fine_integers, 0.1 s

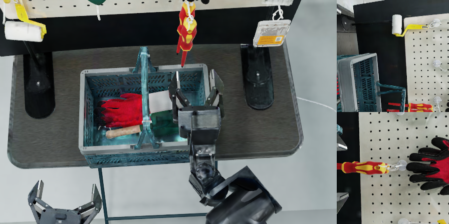R 557 -65 308, 100 1 -1, 1 -100 0, 63. L 397 206 172, 99 -11 -4, -11 -99 -6, 107. Camera 142 7 1190, 36 -2 -93, -5 -100 0
55696,-6526,30781,-22218,-150,-22067,6303,39704,20621,17216,22333,-1889,21476,10660

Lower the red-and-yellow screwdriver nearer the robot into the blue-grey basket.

57385,-6035,30985,-22185,-162,-22070,6220,39704,20621,17216,22333,-1889,21476,10660
